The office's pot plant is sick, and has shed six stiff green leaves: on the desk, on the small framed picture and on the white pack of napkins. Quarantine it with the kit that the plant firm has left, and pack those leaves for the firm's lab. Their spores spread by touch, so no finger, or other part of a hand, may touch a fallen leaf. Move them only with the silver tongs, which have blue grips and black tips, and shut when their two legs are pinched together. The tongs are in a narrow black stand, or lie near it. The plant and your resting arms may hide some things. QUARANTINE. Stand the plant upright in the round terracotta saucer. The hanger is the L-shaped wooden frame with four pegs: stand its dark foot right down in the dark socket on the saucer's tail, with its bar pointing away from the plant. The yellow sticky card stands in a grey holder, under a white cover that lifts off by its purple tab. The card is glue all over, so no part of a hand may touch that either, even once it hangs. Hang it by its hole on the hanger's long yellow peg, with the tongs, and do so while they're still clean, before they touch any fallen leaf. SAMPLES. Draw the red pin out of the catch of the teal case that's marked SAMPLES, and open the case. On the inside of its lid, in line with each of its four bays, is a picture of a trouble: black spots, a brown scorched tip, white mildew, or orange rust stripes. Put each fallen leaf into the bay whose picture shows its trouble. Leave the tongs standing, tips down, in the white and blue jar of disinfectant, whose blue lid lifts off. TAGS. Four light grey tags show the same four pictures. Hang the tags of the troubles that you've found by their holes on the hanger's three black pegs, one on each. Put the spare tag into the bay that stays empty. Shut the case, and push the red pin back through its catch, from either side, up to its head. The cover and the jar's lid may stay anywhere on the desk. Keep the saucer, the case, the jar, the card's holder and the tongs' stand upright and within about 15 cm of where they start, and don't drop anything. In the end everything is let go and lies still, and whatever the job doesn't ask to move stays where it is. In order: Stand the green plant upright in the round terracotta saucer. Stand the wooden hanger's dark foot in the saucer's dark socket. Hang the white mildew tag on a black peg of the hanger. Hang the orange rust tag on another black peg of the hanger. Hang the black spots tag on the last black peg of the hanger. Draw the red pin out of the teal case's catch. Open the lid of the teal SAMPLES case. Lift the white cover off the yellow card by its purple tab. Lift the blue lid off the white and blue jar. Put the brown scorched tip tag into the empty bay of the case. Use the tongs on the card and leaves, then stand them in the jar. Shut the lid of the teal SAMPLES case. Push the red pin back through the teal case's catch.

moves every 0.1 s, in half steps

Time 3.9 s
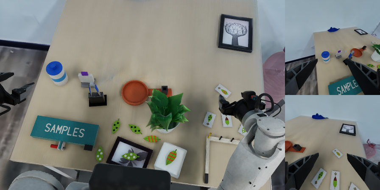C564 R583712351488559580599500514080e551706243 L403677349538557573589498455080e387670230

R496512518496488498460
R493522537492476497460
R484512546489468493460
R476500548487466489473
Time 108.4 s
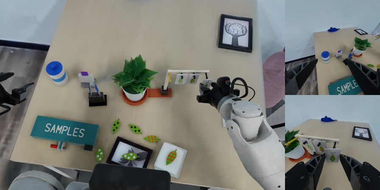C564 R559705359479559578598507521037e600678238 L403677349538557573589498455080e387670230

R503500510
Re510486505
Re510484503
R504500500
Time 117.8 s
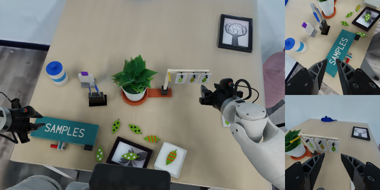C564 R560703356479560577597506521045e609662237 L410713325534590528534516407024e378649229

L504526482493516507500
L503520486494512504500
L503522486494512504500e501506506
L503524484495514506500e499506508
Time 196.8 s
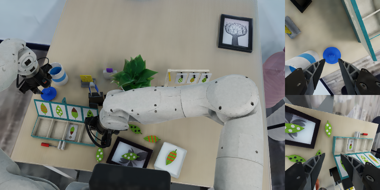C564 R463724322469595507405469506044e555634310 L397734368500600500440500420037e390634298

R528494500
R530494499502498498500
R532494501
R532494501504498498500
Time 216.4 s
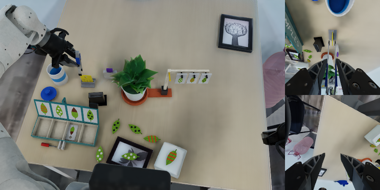C564 R602695311492594533402499478043e601599219 L438705383552585499502500600024e401632308

L500510500
L500506500
hold
hold
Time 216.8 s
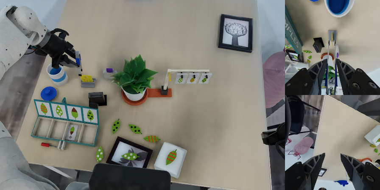C564 R602695311492594533402499478043e601599219 L438706383552586499502500600024e401632309

hold
L500514500
L498524502498498500500
L498518500
L500518500
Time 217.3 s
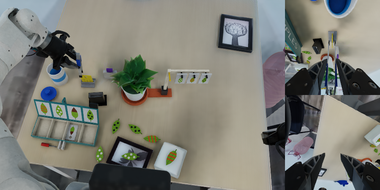C564 R602695311492594533402499478043e601599219 L438708383552586499502501600024e402634309

L500520500
L500516498
L500512500
L500514500
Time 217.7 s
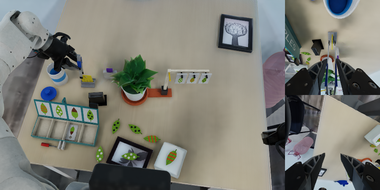C564 R602695311492594533402499478043e601599219 L438712383552586499502501600024e403635310

L500514500
L498512500
L500508500
L500504500
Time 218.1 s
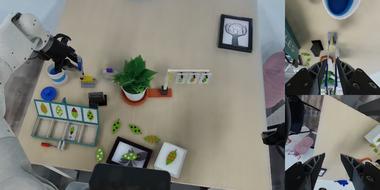C564 R602695311492594533402499478043e601599219 L438713383552586499502501600024e403636310

L500502498500500500484
L500502498500500500484
L500502498500500500491
L500502500500500500491
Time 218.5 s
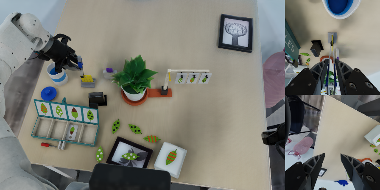C564 R602695311492594533402499478043e601599219 L438713383552585499502500600018e403636310

L500502500500500500491
L498492498
L498482498
L500474502e498476498
L500472502e500476500
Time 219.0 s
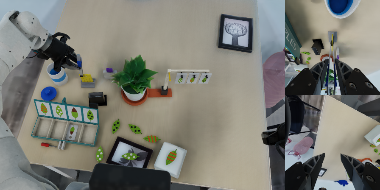C564 R602695311492594533402499478043e601599219 L438710383552585499501501600018e402634310

L498472502
L500470502
L500482502
L500492502
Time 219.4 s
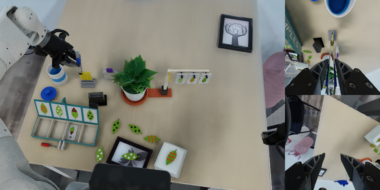C564 R602695311492594533402499478043e601599219 L438706383552585499502500600018e402631309

hold
hold
L506488496498500500490
L513480491494500502490
L517476489494500502490
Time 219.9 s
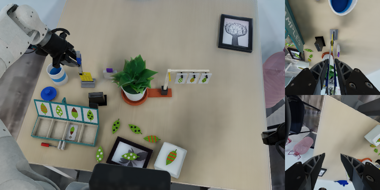C564 R602695311492594533402499478043e601599219 L440704382551586496501503600018e402630309

L519476488494500502490
L517478489494500502490
L515478489494500502490
L517478487494500502490
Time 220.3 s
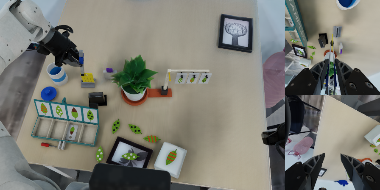C564 R602695311492594533402499478043e601599219 L443700379550586493500508600018e402627309

L519478488496500502490
L515480491496502502490
L513480489494502502490e508476501
L517480489494500504490e508472501
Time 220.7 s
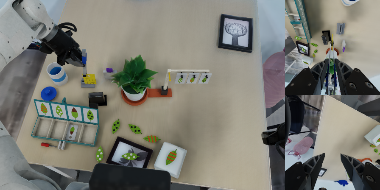C564 R602695311492594533402499478043e601599219 L446696376548587489501512599018e403624309

L517480487496500504490
L519480486496500502490
L517482489496500502490
L517482489496500502490
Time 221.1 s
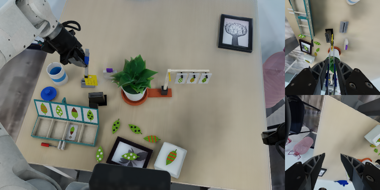C564 R602695311492594533402499478043e601599219 L449693374546588486500515599018e403621308

L519482486494500501490
L521480486494500501490
L521480486496500502490e510474501
L519482486496502502490e512472499
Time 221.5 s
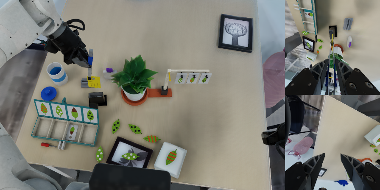C564 R602695311492594533402499478043e601599219 L454689371546587483500519598018e404617308

L515484487
L519484486496500502490
L521482486494500502490
L521482484
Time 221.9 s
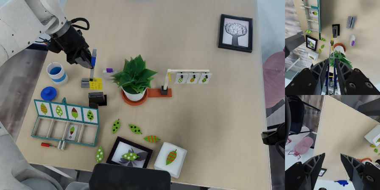C564 R602695311492594533402499478043e601599219 L457687368544588480499523597018e406614308

L519486486496500500490
L519486486e510478497
L521486486496500502490e512474497
L519484486
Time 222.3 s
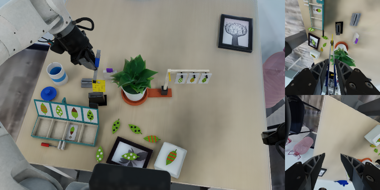C564 R602695311492594533402499478043e601599219 L460684365543587478499525597018e407611308

L523484484496500502490
L521486486
L521486486
L523486486498500500490
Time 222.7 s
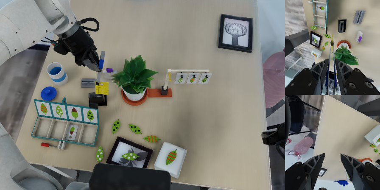C564 R602695311492594533402499478043e601599219 L465682362542588476498527596018e408609307

L525484486e512480499
L525486486498500500490e514478499
L517488489
L519490488
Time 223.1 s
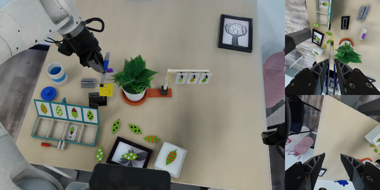C564 R602695311492594533402499478043e601599219 L469679359542587475497529596018e409606307

L525490486498500500490
L527488484
L527486486
L523488488498500500490e514482499
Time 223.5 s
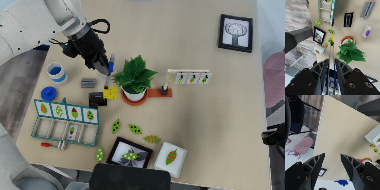C564 R602695311492594533402499478043e601599219 L474678356542587474497530595018e410604306

L525490488e516482501
L521492490
L525490486
L527490486
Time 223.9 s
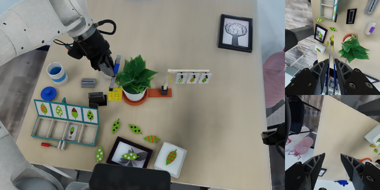C564 R602695311492594533402499478043e601599219 L478676354542587473497531595018e412602306

L525490488
L525492490
L527492490
L529492490
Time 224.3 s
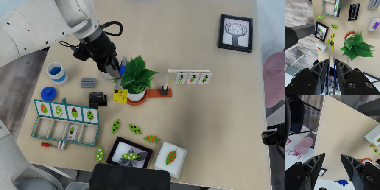C564 R602695311492594533402499478043e601599219 L483675352542587473497531595018e413601306

L531492489
L527494490
L525494492
L527494492
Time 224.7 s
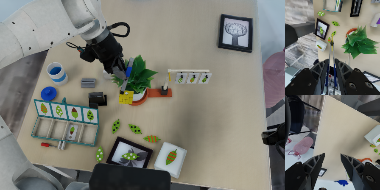C564 R602695311492594533402499478043e601599219 L488674350542587473497531595018e415600307

L531494491
L531496491502500498490
L527498492
L525500492
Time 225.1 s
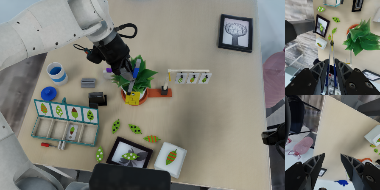C564 R602695311492594533402499478043e601599219 L494674349543587475497530595018e416600307

L530500495
L532500495502500498490
L532498497
L526500496
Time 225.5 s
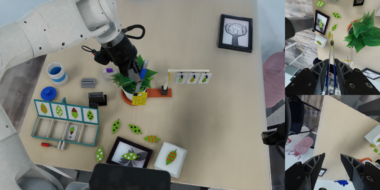C564 R602695311492594533402499478043e601599219 L499674348544587475497529596018e419600309

L528502500502500498490
L528502504
L530502501504500498490
L530502503
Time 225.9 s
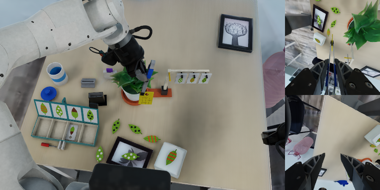C564 R602695311492594533402499478043e601599219 L505674349545587477497527596018e421600310

L528502500
L526502504502500498490
L529502508
L531504507504500498490
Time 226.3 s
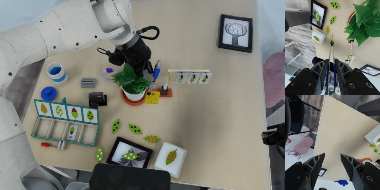C564 R602695311492594533402499478043e601599219 L510675350546586479497525597018e424601312

L531504507
L525504506502500498490
L525504510504500498490
L527504512504500496490
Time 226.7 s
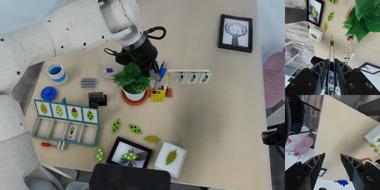C564 R602695311492594533402499478043e601599219 L515676351547586481497523597018e428602313

L529504512
L525506512504500498490
L523504510
L516500505
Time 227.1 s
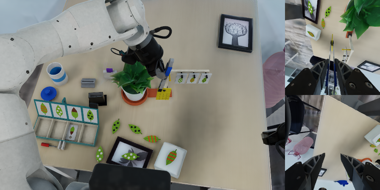C564 R602695311492594533402499478043e601599219 L519677353547586482497521598018e431604315

L515502509502500498490
L515502511
L515502511502500498490
L515502509
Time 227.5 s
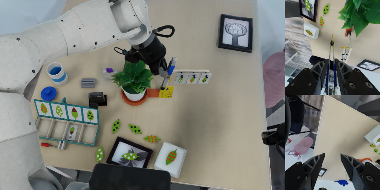C564 R602695311492594533402499478043e601599219 L521678355548586483497520598018e433604316

L513502509502500498490
L511502509
L511500509
L511500507502500498490
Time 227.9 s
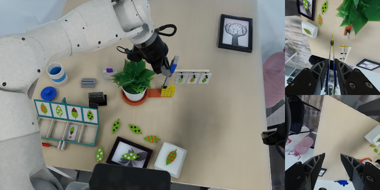C564 R602695311492594533402499478043e601599219 L524679357549586484497520598018e435605316

L506500505
L504500506
L505500508
L503502508
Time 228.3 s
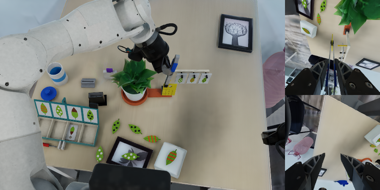C564 R602695311492594533402499478043e601599219 L524679358549586485497519598018e435606317

L501502510
L501502510
L503502510
L503502510
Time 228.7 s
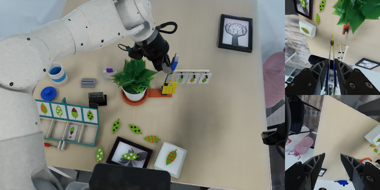C564 R602695311492594533402499478043e601599219 L524679360549586485497519598018e437607317

L501502510
L501502508
L501502506
hold
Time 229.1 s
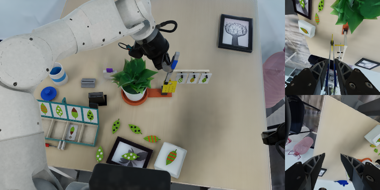C564 R602695311492594533402499478043e601599219 L524679361549586485497519598018e438607317

hold
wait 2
L500502504
L501502506502502498490
L501502506
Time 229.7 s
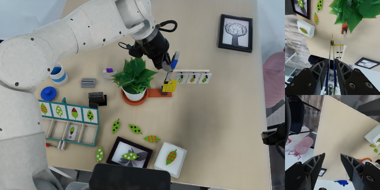C564 R602695311492594533402499478043e601599219 L525680362550585485498518598018e438608318

hold
hold
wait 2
L500500502
L500500504
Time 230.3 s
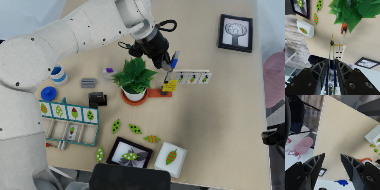C564 R602695311492594533402499478043e601599219 L525680362550585485498518598018e438608318

L500500504
L500502504
L500502504
L498502504
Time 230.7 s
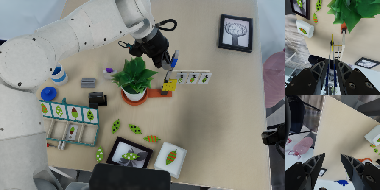C564 R602695311492594533402499478043e601599219 L525680363550585485498518598018e439608318

L499500506
L501500508
L501502510
L501502510
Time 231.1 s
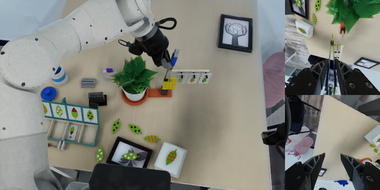C564 R602695311492594533402499478043e601599219 L525680365550585485498518598018e440609318

L499502508
hold
hold
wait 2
L502502502
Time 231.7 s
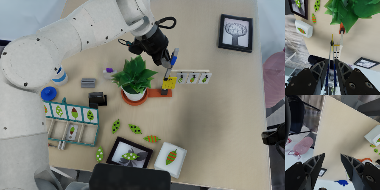C564 R602695311492594533402499478043e601599219 L524680366550585485498518598018e440609319

L501504506
L501504506
L501502506
hold
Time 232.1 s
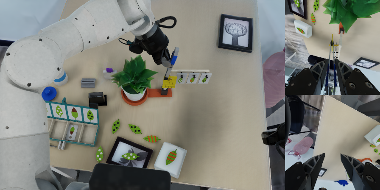C564 R602695311492594533402499478043e601599219 L525681367550585485498518598018e441610319

L500502502
L500502502500500500514
hold
hold
